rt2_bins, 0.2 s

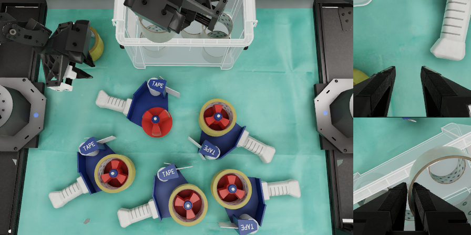R 139 10 231, -16 15 -98, 47 88 5, 1. L 100 227 95, -4 -42 -91, -99 10 0, 26. Camera -133 3 687, 19 1 -98, 1 -100 -1

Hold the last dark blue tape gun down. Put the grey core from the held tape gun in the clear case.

0 157 124 113 126 131 129 255 145 139 132 132 128 148 148
